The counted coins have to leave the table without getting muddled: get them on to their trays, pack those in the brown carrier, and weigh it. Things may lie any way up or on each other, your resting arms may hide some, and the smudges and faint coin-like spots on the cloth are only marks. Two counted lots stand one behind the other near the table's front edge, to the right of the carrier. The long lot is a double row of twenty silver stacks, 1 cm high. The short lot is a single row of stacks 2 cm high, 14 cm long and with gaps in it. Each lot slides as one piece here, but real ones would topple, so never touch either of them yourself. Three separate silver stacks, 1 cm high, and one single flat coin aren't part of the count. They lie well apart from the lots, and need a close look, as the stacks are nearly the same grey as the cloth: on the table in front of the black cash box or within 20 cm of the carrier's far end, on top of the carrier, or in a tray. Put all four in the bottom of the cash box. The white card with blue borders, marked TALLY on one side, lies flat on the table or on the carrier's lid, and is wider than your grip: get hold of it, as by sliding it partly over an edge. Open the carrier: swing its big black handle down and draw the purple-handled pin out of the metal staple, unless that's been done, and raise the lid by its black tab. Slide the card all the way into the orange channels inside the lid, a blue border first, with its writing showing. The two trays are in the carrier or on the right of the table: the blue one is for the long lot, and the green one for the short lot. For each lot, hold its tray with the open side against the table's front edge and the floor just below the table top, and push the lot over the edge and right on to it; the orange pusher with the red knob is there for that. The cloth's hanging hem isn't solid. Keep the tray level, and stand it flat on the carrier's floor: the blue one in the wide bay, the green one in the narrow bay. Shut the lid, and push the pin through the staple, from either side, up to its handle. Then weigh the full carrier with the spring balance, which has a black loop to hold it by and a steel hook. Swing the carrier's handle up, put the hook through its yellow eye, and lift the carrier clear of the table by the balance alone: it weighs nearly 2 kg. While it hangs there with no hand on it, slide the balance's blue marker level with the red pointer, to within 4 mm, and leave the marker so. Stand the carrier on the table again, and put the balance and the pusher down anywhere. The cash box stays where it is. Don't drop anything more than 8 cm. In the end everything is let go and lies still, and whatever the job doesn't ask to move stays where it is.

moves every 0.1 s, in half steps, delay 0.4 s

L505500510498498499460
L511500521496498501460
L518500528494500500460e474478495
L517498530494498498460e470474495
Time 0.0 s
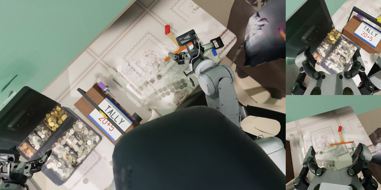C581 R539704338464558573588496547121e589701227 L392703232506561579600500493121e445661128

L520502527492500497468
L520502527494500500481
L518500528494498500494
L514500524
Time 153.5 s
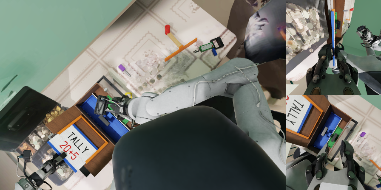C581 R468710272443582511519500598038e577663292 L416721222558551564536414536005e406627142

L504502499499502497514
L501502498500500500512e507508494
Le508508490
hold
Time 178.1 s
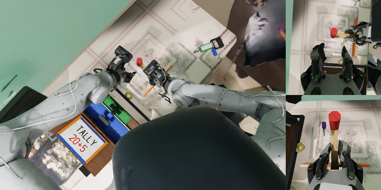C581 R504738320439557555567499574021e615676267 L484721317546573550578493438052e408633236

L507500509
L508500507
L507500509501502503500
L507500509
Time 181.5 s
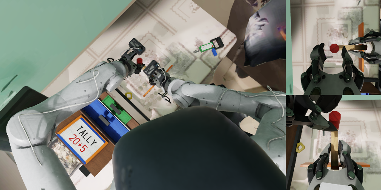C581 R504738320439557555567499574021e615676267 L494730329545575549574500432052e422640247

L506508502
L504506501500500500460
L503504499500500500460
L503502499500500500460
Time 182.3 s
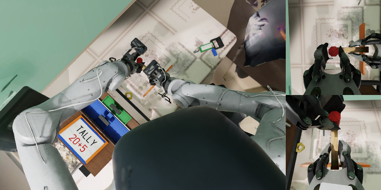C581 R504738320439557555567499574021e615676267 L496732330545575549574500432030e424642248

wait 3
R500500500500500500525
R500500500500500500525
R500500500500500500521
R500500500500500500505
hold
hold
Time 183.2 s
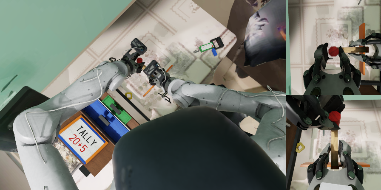C581 R504738320439557555567499574032e615676267 L495732330545575549574500432030e424642248

hold
R510468489
R520434480
R527416478
R530416481
R519450490
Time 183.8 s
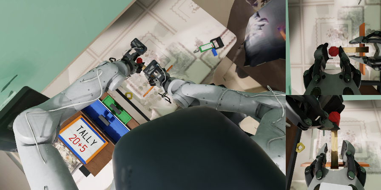C581 R505737319439557555567499574045e616675267 L495732330545575549574500432030e424642248

R509482499
R504502501
hold
hold
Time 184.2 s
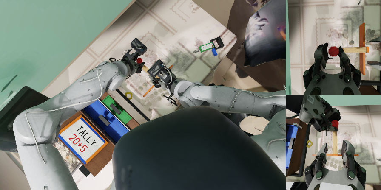C581 R509723315439557555567500575045e623669266 L495732330545575549574500432030e424642248

hold
Re499478521
Re496456541
R502498505e492444550
R502494507e488442551
R502494507e484442550
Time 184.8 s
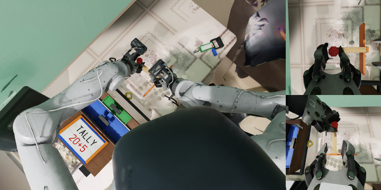C581 R509722315439557555567500574045e623666267 L496732330545575549574500432030e424642248

R500494506e481442546
R499494504e475442546
R497494503e471442545
R497494503e466442541
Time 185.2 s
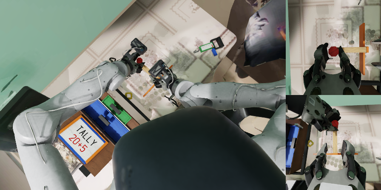C581 R510723314439558555567501574045e621657276 L496732330545575549574500432030e424642248

R495494502e462444539
R497496501e459444536
R497496501e456444533
R496496501e450446531
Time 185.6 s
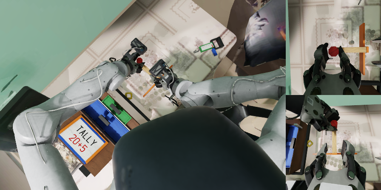C581 R510722315439558555568501574045e616646285 L496732330545575549574500432030e424642248

R496496501e447448528
R496498499e444450524
R496498499e443452522
R496498499e440452518
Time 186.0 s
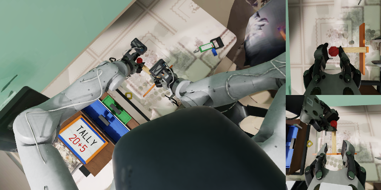C581 R510722315440557555568500573045e608636291 L496732330545575549574500432030e424642248

R496498499e438454513
Re435456510
Re433458508
Re431462502
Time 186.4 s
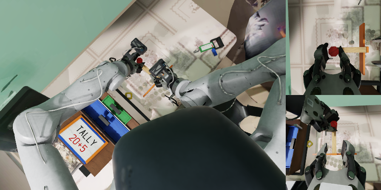C581 R510722315440557555568500574045e598626296 L496732330545575549574500432030e424642248

Re430464500
Re435470497
hold
hold
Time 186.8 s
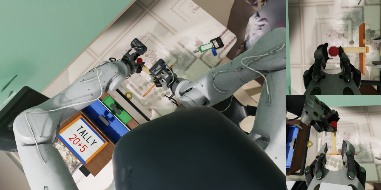C581 R510722315439557555568500574045e585618298 L496732330545575549574500432030e424642248

hold
hold
hold
R492502493498500499493 L489500507
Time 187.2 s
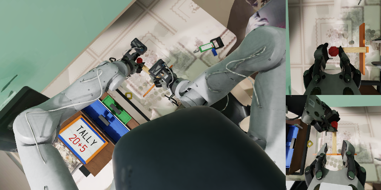C581 R510722315439557555567499574045e576614298 L496732330545575549574500432030e424642248

R483506483495500496493 L480500514
R477508477494498493495 L471500521
R475508476493498495500 L471500521
R477506477495500496500 L473500522
R477508477496500494500 L473500522
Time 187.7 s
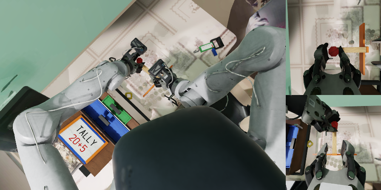C581 R509722314440558555567500574041e575614298 L495732330545575548573500432030e424642248

R475508474494498493500 L473500520
R477508477493498495500 L479500518
R478506479495500496500 L479500518
R478508479496500494500 L478500520
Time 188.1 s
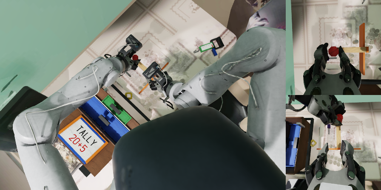C581 R505723310442562553567500574038e571614298 L490732334545575549573500432030e424642248

R475508476494498493500 L476502519e501514496
R474506478493498495500 L476502519e501514496
R475506480495500496500 L474504518501498498490
R478508479496500494500 L472504519
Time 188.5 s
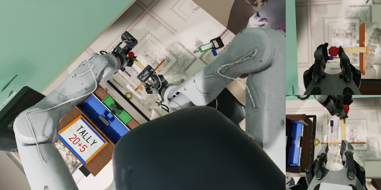C581 R501725306445566550567500574038e568614297 L485732338545575549573500432030e424642248

R477508477494500493500 L477504517
R476506478495500496500 L479502518
R475506480495500496500 L477502517
R479508477493498495500 L476502519
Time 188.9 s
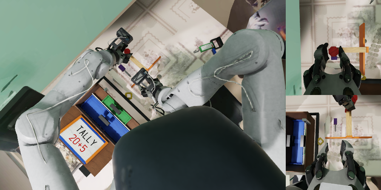C581 R496726302447571547567501574038e564615297 L480732342545574549574500432030e425644248

R476506478495498496500 L476504519
R476508478496500494500 L476502519
R477508477494500493500 L477502517
R475508476493500495500 L476502519
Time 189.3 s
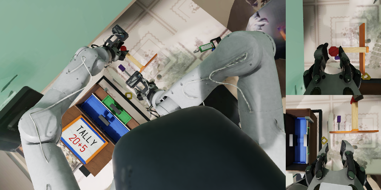C581 R492728298450574544567501574038e560616296 L476732345545574549574500432030e426645249

R476506478495500496500 L476504519
R478506479496500494500 L477504517500498500490
R478508479494498493500 L486504510
R476508478493498495500 L497502503
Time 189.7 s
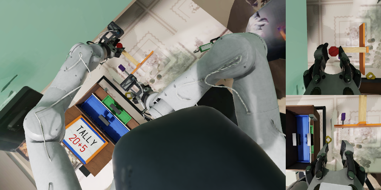C581 R488729294453578541567501574038e556616295 L471732349545574549574500432030e429646250

R476506478495500496500e467496486
R477506477495500496500e465496485
R474504478496498494500
R475506480496500494500
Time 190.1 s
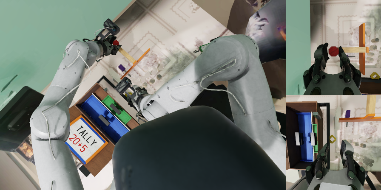C581 R484730290456581538567501574038e552617294 L467732351545574550574500433030e432647251

R473506480495500496500
R476508478493500495500
R478506479495500496500
R478506479496500494500
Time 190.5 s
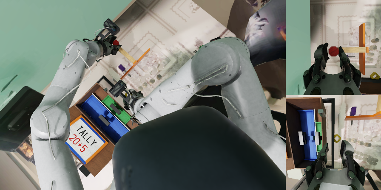C581 R480732286459584535568502574038e546617292 L467732351545574550574500433030e432647251

R479508475494500493500e473502486
R474506478493500495500
R474506478495498496500
R475506480495500496500
